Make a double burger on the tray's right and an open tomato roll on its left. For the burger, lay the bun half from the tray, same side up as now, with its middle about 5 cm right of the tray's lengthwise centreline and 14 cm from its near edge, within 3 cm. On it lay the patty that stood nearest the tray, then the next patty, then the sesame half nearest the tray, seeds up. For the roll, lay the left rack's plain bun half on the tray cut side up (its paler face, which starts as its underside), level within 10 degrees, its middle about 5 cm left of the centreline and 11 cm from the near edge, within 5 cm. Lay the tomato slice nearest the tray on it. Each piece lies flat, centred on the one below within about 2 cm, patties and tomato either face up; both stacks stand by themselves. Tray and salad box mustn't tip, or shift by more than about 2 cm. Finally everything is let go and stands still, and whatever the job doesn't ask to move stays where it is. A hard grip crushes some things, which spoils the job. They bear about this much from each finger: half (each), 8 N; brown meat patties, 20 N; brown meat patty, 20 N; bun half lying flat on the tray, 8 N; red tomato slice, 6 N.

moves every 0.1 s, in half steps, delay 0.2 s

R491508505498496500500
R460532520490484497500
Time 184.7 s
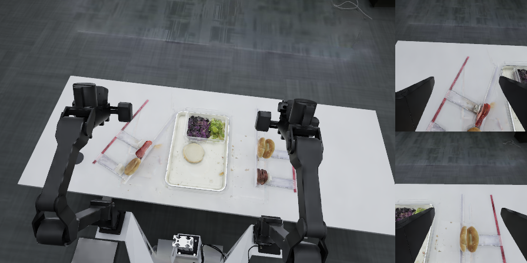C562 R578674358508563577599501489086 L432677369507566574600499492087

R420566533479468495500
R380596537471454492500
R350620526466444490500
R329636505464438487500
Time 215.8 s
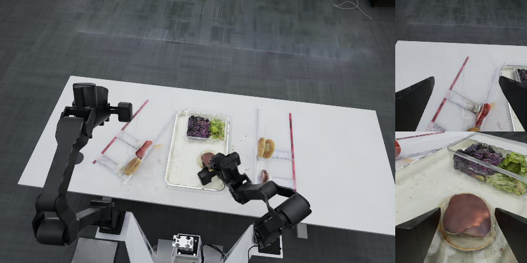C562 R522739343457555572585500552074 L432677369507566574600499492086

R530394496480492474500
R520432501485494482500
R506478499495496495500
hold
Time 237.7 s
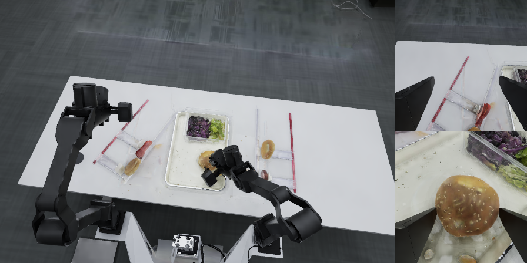C562 R524741340454573551573499568080 L432677369507566574600499492086

R499508504
R498506502
hold
hold
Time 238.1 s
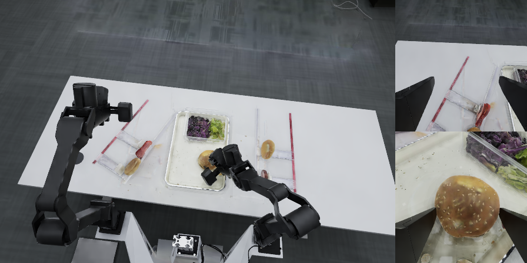C562 R523741341454573551573499568080 L432677369507566574600499492086

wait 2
R502502500500500500505
R500500500500500500505
R500500500
hold
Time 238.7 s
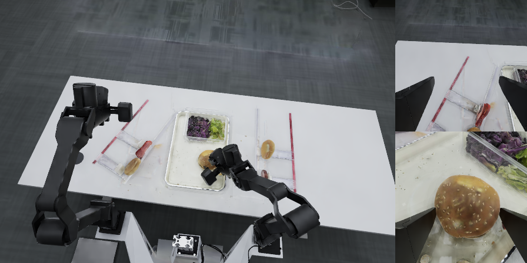C562 R523741341454573551573499568083 L432677369507566574600499492086

hold
hold
R507496493
R516494484
R516496484
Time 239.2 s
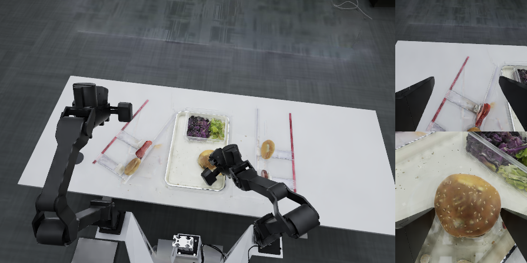C562 R524741341454573551573499568085 L432677369507566574600499492086

R525480472
R537462463
R546438451493500493500
R547420447486500486500
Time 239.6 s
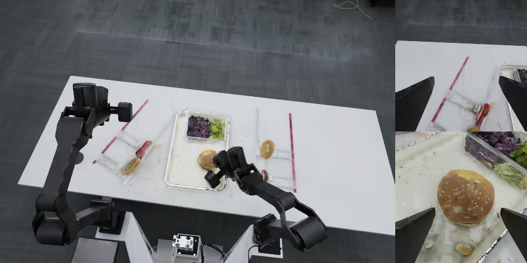C562 R528738337454573551573499568085 L432677369507566574600499492086

R549408445481500482500
R549408447483500482500
R530444468490500489500
R511482488
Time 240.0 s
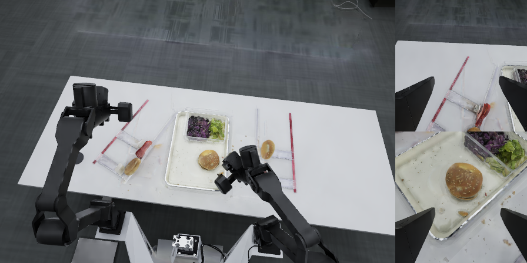C562 R537722327461581543573499568085 L432677369507566574600499492086

hold
hold
hold
L502504500498502502500
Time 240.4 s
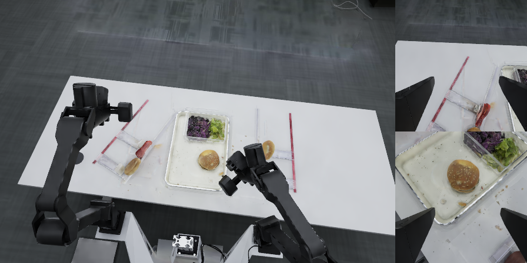C562 R540717324464583541573498568085 L432677369507567574600499492086

L506514497497506506500
L513528492492514515500
L518542487487522524500
L524552483484528532500
L527564476481534537500
L528570470479542541500
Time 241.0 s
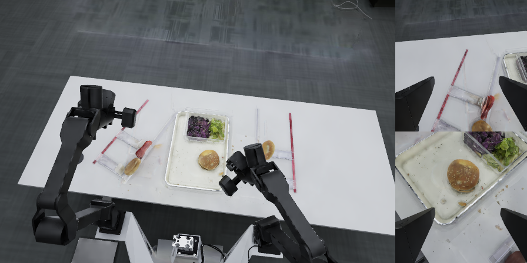C562 R540717324464583541573498568085 L435683367507572569597510480086

L529576462476548546500
L528578456474554550500
L526580452475560552500
L521576447475562552500
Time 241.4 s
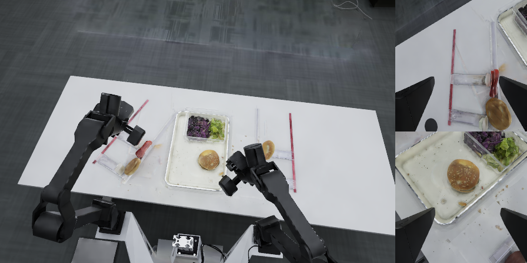C562 R540717324464584541573498568085 L441697360503583556580531449086

L517574443473564550500
L512568442473566550500
L506562443473568550500
L500556443472566548500
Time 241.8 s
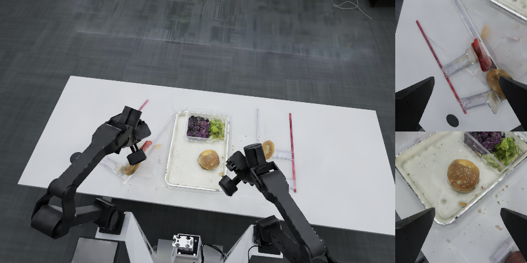C562 R540717324464584541573498568085 L444712349494592540536539415086

L497548446474562544500
L493542450475558540500
L492534459479554535500
L491528465480548529500
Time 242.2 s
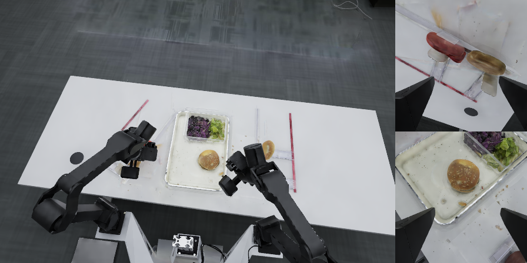C562 R540717324464584541573498568085 L444722338480594528484525405086

L492520471483538524500
L493514479488528518500
L496506488493516511500
L497504494497506505500
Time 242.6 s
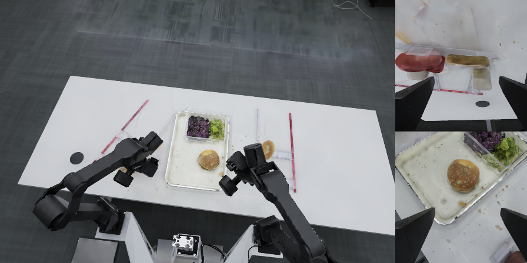C562 R540717324464584541573498568085 L442727332470593523452507413086

hold
hold
hold
hold
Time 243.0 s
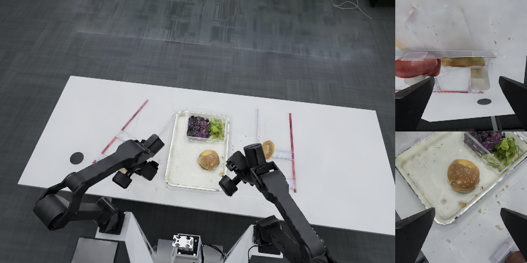C562 R540717324464584541573498568085 L442728330468592523448503415086

L501514504
L498546512502500502500
L494572515
L491562511
L495528505
L498506500
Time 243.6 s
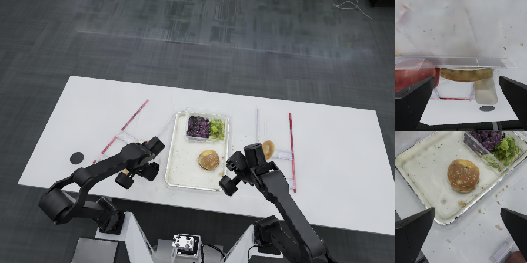C562 R540717324464584541573498568085 L441737333468592524448504415086

hold
hold
hold
hold
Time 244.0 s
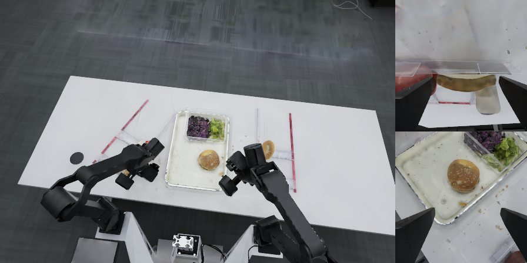C562 R540717324464584541573498568085 L441739333468592524448504415086

L500500500500500502486
L500498500500500502486
hold
hold
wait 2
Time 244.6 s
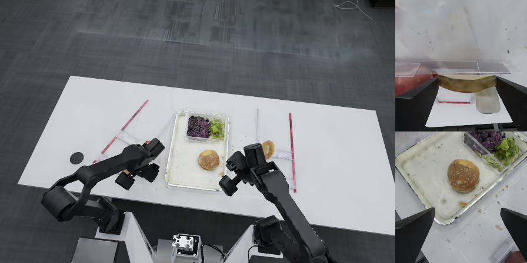C562 R540717324464584541573498568085 L441739333467591524447503415072

hold
hold
hold
hold
L500500502500500500507
L500502500500500500507
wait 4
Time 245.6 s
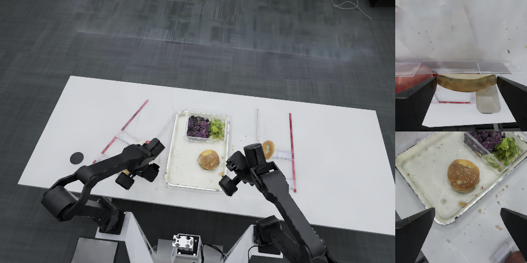C562 R540717324464584541573498568085 L441739333467591524447503415080

hold
hold
L500500500500500500492
L500500500500500500492
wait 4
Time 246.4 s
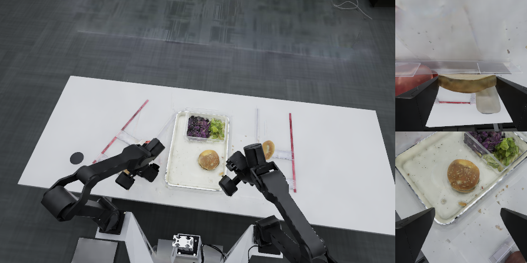C562 R540717324464584541573498568085 L441739333467591524447503415072

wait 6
L500500500500500500505
L500502500500500500505
L500502500500500500496
L500500500500500500494
hold
hold
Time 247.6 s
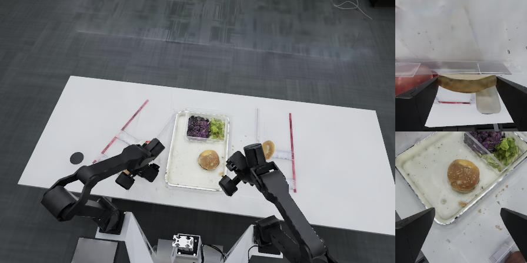C562 R540717324464584541573498568085 L441739333467591524447503415073

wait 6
L507458495492500489500
L515418490487500480500
L521392491499490476500
L525390495513478478500
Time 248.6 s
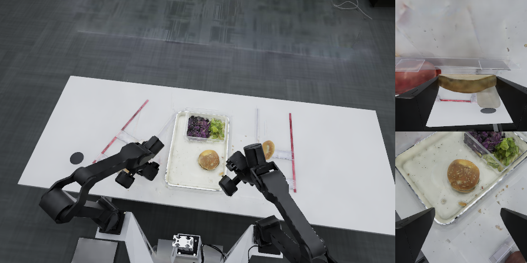C562 R540717324464584541573498568085 L441734332471593522448504414072

L549394503523474477500
L565404503523476475500
L545444504514488484500
L514480502505496493500
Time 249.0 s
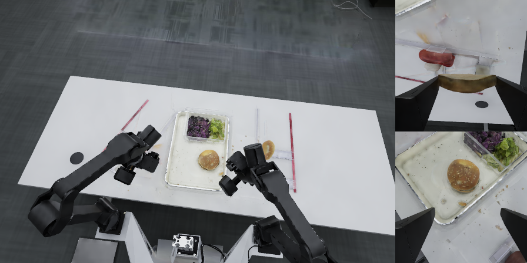C562 R540717324464584541573498568085 L449713332483595526461518410072

hold
hold
hold
hold
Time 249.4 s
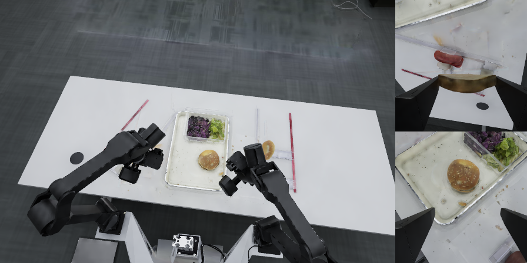C562 R540717324464584541573498568085 L453709332486594530465524409072

L502504500
L511508505501494494500
L521514509504488487500
L532522514507484481500
L541528517511482474500
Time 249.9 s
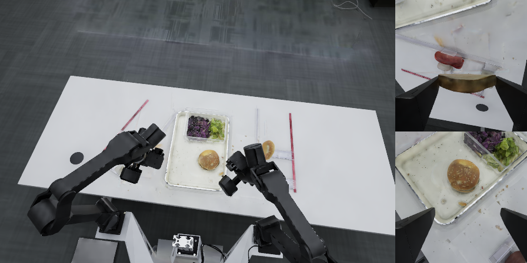C562 R540717324464584541573498568085 L454710333488594531469526409072

L549530518512478468500
L555532519511476462500
L559532518510474458500
L561530518508472455500
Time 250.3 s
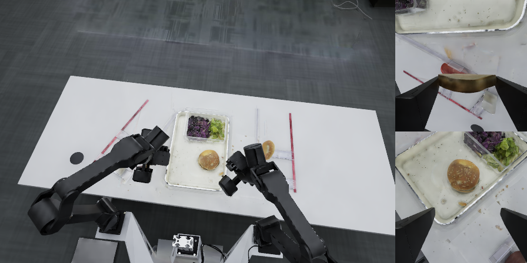C562 R540717324464584541573498568085 L462716336500593537487536408072

L563528516505472451500
L564524511503472449500
L561520506501474447500
L557516502501476447500
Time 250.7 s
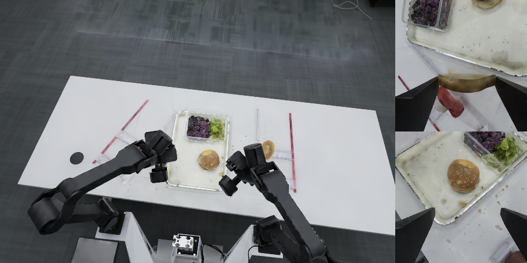C562 R540717324464584541573498568085 L475722339521587544518541410072

L552512499497478448500
L548508496495482450500
L541502492494484452500
L537498489492486457500
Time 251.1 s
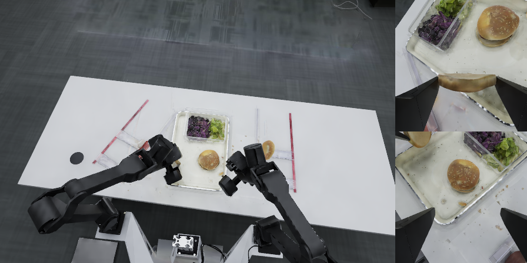C562 R540717324464584541573498568085 L486726339543576549546529416072

L531498488493488461500
L523496489493492467500
L517496490492496473500
L511496492493496481500
